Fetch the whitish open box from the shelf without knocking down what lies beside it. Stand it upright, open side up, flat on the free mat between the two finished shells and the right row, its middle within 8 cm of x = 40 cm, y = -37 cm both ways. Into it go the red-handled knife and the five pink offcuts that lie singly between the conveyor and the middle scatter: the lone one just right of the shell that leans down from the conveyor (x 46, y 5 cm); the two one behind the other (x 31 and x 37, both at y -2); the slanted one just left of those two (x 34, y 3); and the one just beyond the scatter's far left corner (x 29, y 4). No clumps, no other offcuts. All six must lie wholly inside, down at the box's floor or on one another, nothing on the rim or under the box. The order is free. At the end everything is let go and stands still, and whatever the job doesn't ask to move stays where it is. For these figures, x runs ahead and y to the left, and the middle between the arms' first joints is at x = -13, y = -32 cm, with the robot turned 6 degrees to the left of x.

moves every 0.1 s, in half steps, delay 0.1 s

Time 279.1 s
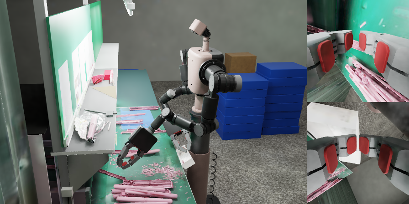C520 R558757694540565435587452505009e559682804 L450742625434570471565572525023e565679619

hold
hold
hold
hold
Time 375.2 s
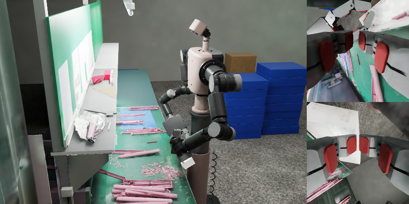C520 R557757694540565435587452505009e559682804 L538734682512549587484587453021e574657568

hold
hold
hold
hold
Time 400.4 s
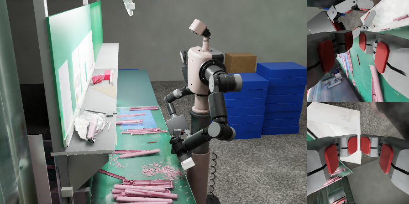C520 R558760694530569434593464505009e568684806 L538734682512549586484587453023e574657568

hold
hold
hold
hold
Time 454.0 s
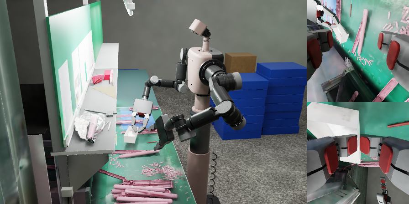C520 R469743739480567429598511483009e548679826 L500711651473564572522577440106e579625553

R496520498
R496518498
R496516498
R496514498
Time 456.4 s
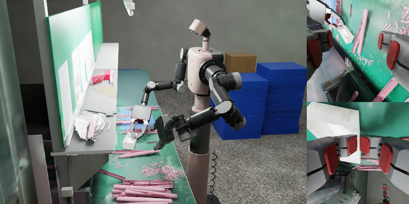C520 R467754738480566428598511483009e546678825 L500711651473564572522577440106e579625553

hold
hold
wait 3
R500500500500500500518
R500500498500500500518
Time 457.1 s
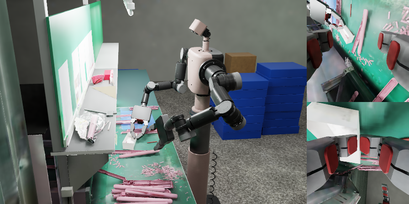C520 R467755738480566428598511483015e546678825 L500711651473564572522577440106e579625553

R500500500500500500505
hold
hold
hold
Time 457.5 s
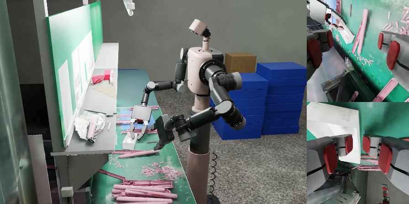C520 R467755737480566428598511483026e546678825 L500711651473564572522577440106e579625553

hold
hold
hold
hold
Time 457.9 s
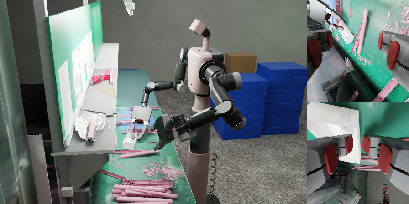C520 R467755737480566428598511483026e546678825 L500711651473564572522577440106e579625553

hold
hold
hold
hold
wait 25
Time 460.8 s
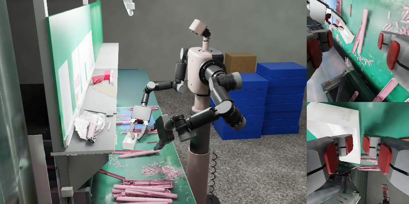C520 R467755737480566428598511483026e546678825 L500711651473564572522577440106e579625553

hold
hold
hold
R500488500500500500505
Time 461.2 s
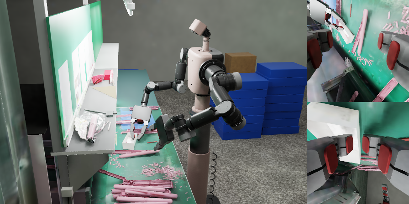C520 R467755737480566428598511483026e546678825 L500711651473564572522577440106e579625553

R500476504500500500506
R502474504
R502474504
R502474504
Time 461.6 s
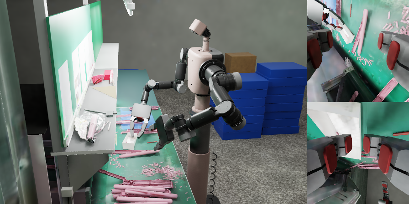C520 R466750738480566428598511482031e546678825 L500711651473564572522577440106e579625553

R504476504500502496505
R504474504503504494505
R504472504505504494500
R504482500
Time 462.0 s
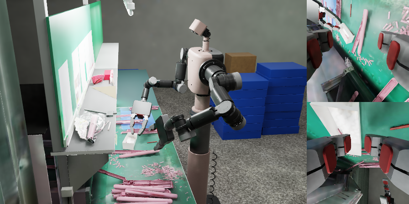C520 R467745739480567429598508481036e547678826 L500711651473564572522577440106e579625553

R508490499507508489500
R514490497514516477505
R515488493516516475507
R515488491515516473500
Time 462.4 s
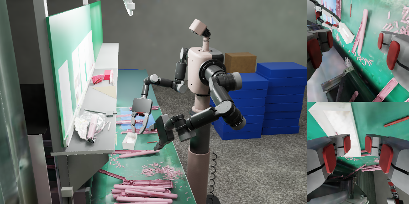C520 R470743740484576437596497472040e544677821 L500711651473564572522577440106e579625553

R515490495517516473500
R515490493516516475500
R513490491516516475508
R515490491517516473507
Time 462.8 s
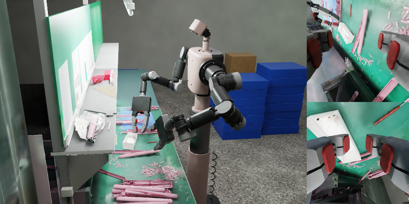C520 R474741739493585448589482459044e535672812 L500711651473564572522577440106e579625553

R515490493514516475505
R517492494514516475500
R519496494516520479506
R519498494518522484505
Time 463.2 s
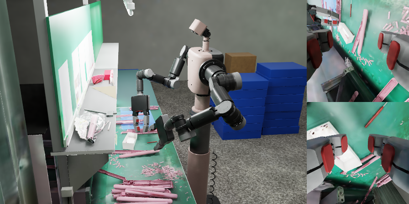C520 R478740738504591459578472444054e526664803 L500711651473564572522577440106e579625553

R523502490517522488511
R525506492517524492509
R517502492510516497500e498500496
R519506494510514499510e500504504
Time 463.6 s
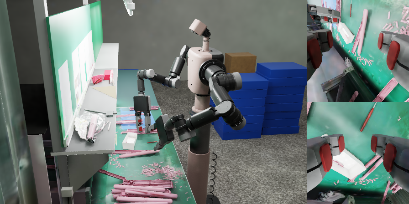C520 R483740736506595470564473428067e526662795 L500711651473564572522577440106e579625553

R520510500514520499511
R520508496512518499500
R519508494510516499510
R518508496510516499510e501500494
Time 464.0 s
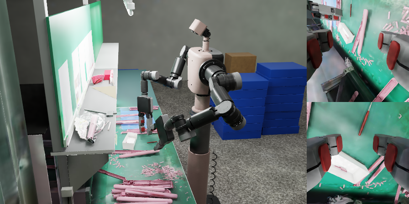C520 R486742736503598478553480418079e528662793 L500711651473564572522577440106e579625553

R518508496510514499500e494496499
R512508499510512501500
R512506497508512501511
R513504495506510501511
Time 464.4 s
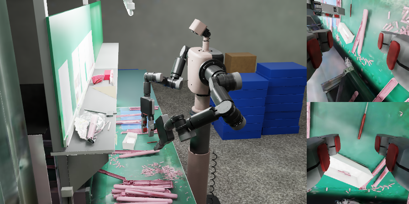C520 R489743735501599485544486411089e528662791 L500711651473564572522577440106e579625553

R512504497506510499500e490492499
R510504497506510499500e486488501
R506504499506506501500
R508504499506506501500
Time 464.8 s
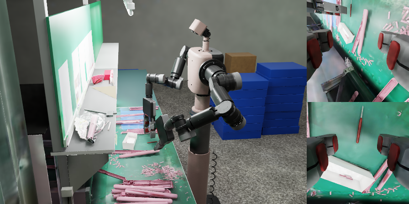C520 R492744734501599490537490407097e528661789 L500711651473564572522577440106e579625553

R508502499504506500500
R506502499504506500510
R506502499504506500510e492492497
R506502499502504500500e492492501
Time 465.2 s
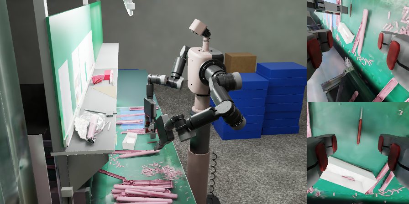C520 R494745734500600493532494406102e528660787 L500711651473564572522577440106e579625553

R502502500504504500500
R504502498504504498500
R504502498502504500500
R504502498502504500500
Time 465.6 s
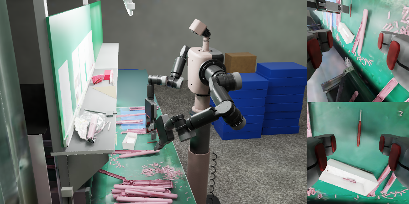C520 R494745734500600496529496404105e527659786 L500711651473564572522577440106e579625553

R504502498502504500500
R504500498502504500500
R504502498502504500500
R504502498504504500500
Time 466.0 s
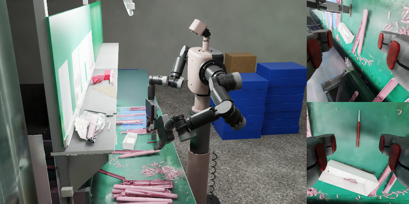C520 R495746734499600497526498403105e528658785 L500711651473564572522577440106e579625553

R504502500504504498500
R504500498502504500500
R504502498502504500500
Re494494501
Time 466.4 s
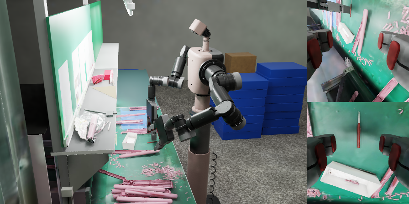C520 R496746734499600500523500403105e528657783 L500711651473564572522577440106e579625553

hold
hold
hold
hold
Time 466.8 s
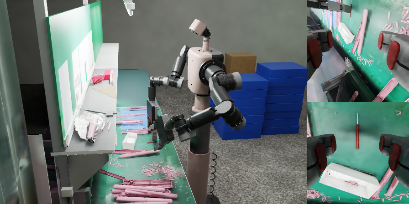C520 R497746733500600500523500403105e528657783 L500711651473564572522577440106e579625553

R502508502500500500473
R502514502500502500473
R502518502500502500471
R504518500500500500475
R504520502500500500489
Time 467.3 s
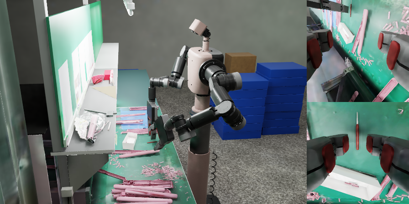C520 R497748733500600500522500402046e528658783 L500711651473564572522577440106e579625553

R502520502500500500485
R502516502
R500514500500500500494
R500514500500500500495
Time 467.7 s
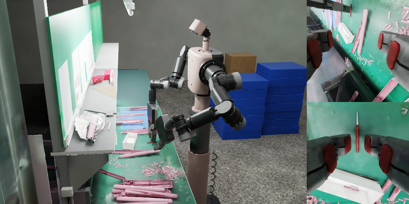C520 R497752733500600500522500402036e529659784 L500711651473564572522577440106e579625553

R500512502
R500512500
R500510500
R500508502
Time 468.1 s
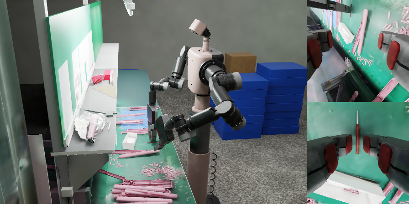C520 R497755733500600500521500402030e529659784 L500711651473564572522577440106e579625553

R500508500
R502508500
R502508500e509504493
R500506500e509502493
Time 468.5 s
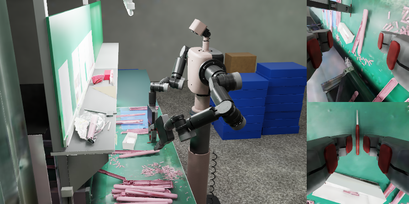C520 R497757733500600500522500402030e530660784 L500711651473564572522577440106e579625553

R502504498
R500504500
R500504500
R500504500
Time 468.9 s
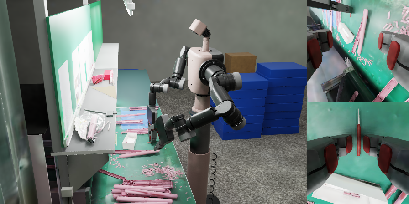C520 R497758734500600500522500402030e531660784 L500711651473564572522577440106e579625553

R500504500
R500504500500500500494
R500506500500500500494
hold
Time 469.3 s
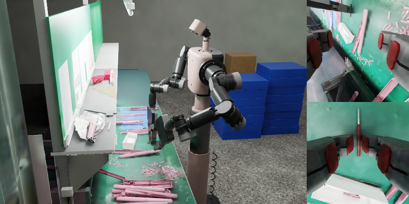C520 R497759734499600500522500402024e531660784 L500711651473564572522577440106e579625553

hold
R500502500
R500504500500500500492
R500504500500500500493
